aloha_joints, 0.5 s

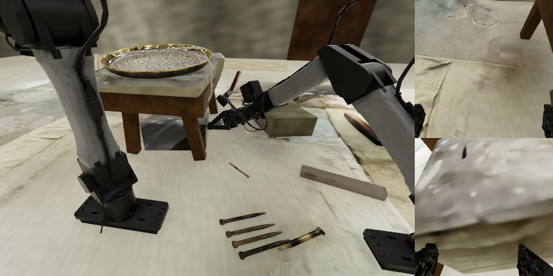R joints 38 140 99 2 -59 -9, 360 155 74, -21 92 -34, 90 5 -43, 65. L joints 63 91 94 -59 48 48, 274 586 312, 83 1 -56, 0 -100 -1, 94. Camera -254 80 385, 85 12 -51, 15 -99 1
[1.108, 1.584, 1.644, -1.035, 0.832, 0.838, 1.00, 0.665, 2.450, 1.721, 0.027, -1.029, -0.150, 0.70]

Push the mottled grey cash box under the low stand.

[1.108, 1.584, 1.644, -1.035, 0.832, 0.838, 1.00, 0.624, 2.386, 1.646, 0.041, -1.011, -0.179, 0.68]
